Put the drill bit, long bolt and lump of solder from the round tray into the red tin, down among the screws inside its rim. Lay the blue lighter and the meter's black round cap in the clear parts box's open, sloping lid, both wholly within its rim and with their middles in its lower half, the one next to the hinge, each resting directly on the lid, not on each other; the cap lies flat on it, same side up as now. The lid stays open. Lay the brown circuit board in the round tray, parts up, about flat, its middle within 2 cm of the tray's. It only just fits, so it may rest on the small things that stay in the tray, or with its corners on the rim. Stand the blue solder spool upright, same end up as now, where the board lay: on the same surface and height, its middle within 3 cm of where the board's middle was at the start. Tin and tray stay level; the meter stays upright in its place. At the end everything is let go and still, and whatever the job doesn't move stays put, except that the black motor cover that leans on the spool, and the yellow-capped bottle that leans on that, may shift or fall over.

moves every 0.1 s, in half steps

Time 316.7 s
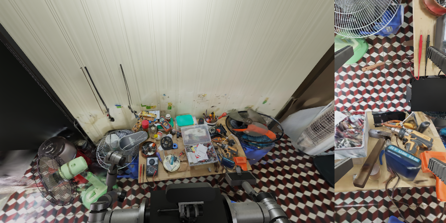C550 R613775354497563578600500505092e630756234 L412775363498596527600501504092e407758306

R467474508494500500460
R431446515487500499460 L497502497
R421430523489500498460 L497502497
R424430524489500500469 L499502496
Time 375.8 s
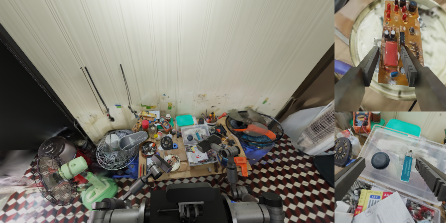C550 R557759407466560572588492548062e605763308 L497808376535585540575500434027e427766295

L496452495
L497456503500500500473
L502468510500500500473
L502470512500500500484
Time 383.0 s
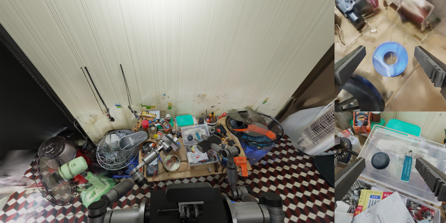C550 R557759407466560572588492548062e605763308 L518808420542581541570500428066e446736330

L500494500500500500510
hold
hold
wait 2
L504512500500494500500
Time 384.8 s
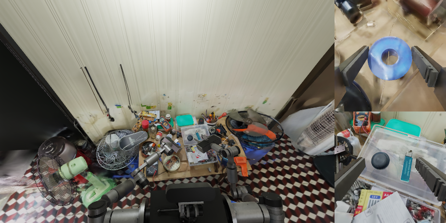C550 R557759407466560572588492548062e605763308 L520813420540580544573500432053e449736328

L500500500500500500460
L500500500500500500460
L493478498
L488456496
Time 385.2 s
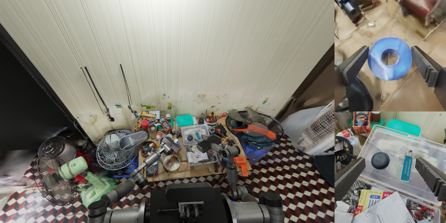C550 R557759407466560572588492548062e605763308 L519810419540581543573500432053e447737328

L478442487
L470432481
L479462489
L497492497
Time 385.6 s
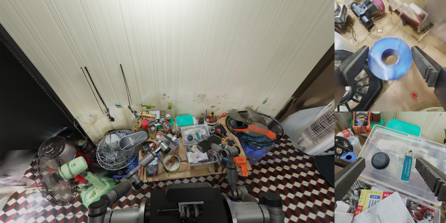C550 R557759407466560572588492548062e605763308 L514800417540580544573500432053e440741327

hold
hold
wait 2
L501502497e500502500
L505506490499508503490e501498502
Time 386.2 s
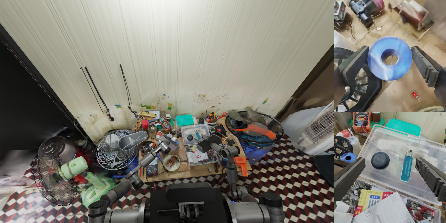C550 R557759407466560572588492548062e605763308 L515800416540581543572500431053e440741327

L512510481497520503490e504494505
L518512474497528503490e508490505
L524512467497532503490e509488507
L528510462497536503490e510486509
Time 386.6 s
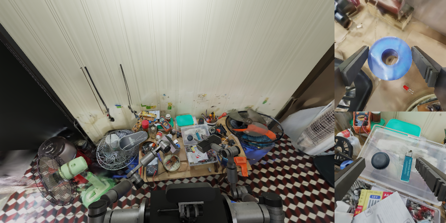C550 R557759407466560572588492548062e605763308 L519804410546583531555501416053e442739328

L531506458498538501490e512484508
L533502458497538499490e512484508
L533500458499538496490e510484509
L533496462500534494490e507488508
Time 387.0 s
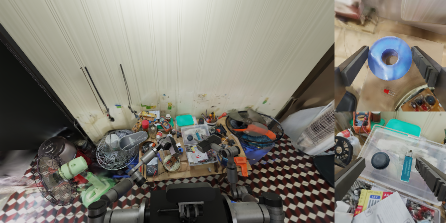C550 R557759407466560572588492548062e605763308 L526804401554583516528500404053e444736330

L529494468502528493490e507490506
L521492475502520495490e503494503
L511496485501512497490e503496501
L504498494e503496501
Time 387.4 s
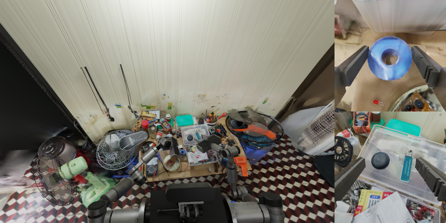C550 R557759407466560572588492548062e605763308 L529804396558581509515500401053e445735331

hold
hold
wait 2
L501502502
L501504502
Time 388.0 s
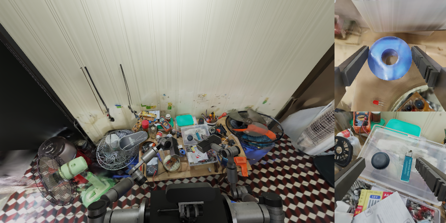C550 R557759407466560572588492548062e605763308 L529804396558581509515500401053e445735331

L500504500
L500504500
L500506500
L500506500
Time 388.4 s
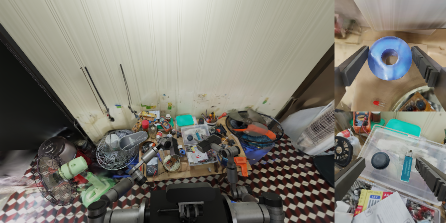C550 R557759407466560572588492548062e605763308 L529804396558581509515501401053e445735331

L501504502
L501504502
L500506500
L500504500
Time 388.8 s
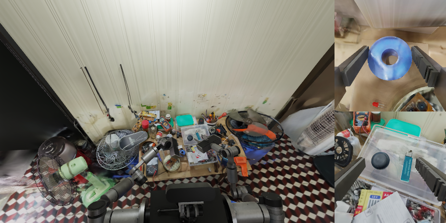C550 R557759407466560572588492548062e605763308 L529805396558581509515501401053e445734331

L500504500
L502504499
L500500500
L500500500
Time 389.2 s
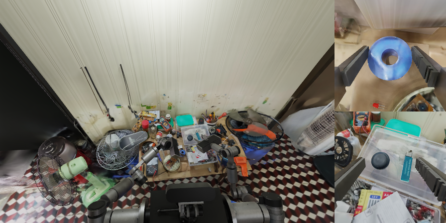C550 R557759407466560572588492548062e605763308 L529806396558581509515501401053e445734331

hold
hold
L500500500500500500514
L500500500500500500514
L500500500500500500510
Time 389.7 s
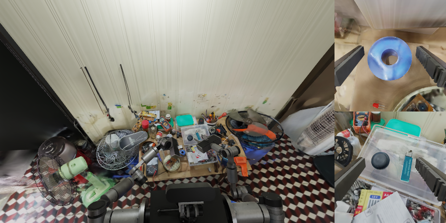C550 R557759407466560572588492548062e605763308 L529806396558581509515501401065e445735331

hold
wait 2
L492472501
L485444499
L465428492
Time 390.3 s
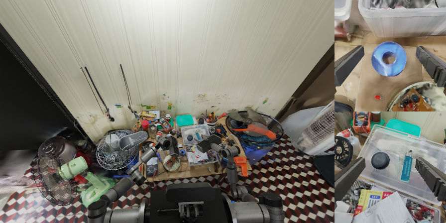C550 R557759407466560572588492548062e605763308 L528797396559580509515500401065e441736331

L449416485
L445416480
L445416480
L469454490
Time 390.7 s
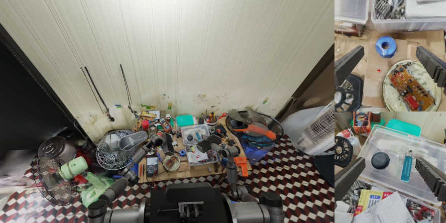C550 R557759407466560572588492548062e605763308 L517780392558581509515501401065e432738331

L491492499
hold
hold
hold
